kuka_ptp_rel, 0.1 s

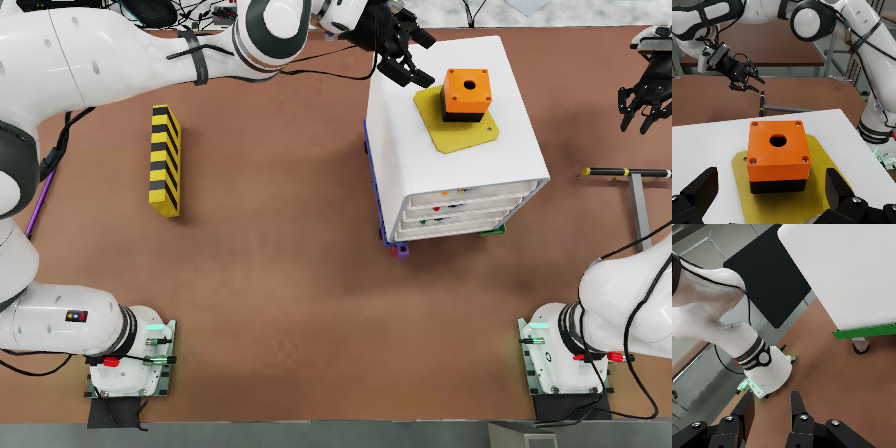R joints -28 50 8 -62 9 41 -128, 432 -661 258, -81 50 -31, 57 59 -57, 35. L joints -4 25 -58 -92 -35 144 66, 413 -148 480, -13 -85 -51, -99 12 6, 89. Camera -98 20 1039, 36 0 -93, -1 -100 -1

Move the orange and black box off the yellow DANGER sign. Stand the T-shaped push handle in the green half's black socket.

R: PTP_REL {A1 0.29, A2 -0.56, A3 -1.33, A4 -0.99, A5 -2.75, A6 4.28, A7 0.48}
R: GRIP(41.1)
L: PTP_REL {A1 -3.21, A2 0.76, A3 2.21, A4 1.64, A5 4.46, A6 -1.14, A7 -3.94}
L: GRIP(89.1)
